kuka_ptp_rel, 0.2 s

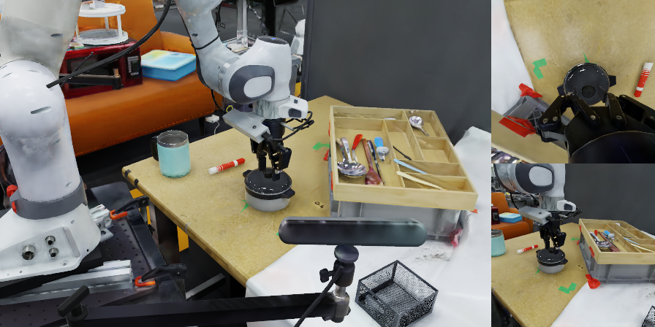R joints 0 23 4 -134 -4 157 -3, 512 45 88, 0 0 -100, -16 99 0, 55. Camera 10 -830 710, 38 77 -51, 90 -44 0

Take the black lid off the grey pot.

PTP_REL {A1 -0.13, A2 0.13, A3 0.10, A4 0.10, A5 0.19, A6 -0.05, A7 -0.17}
GRIP(13.8)
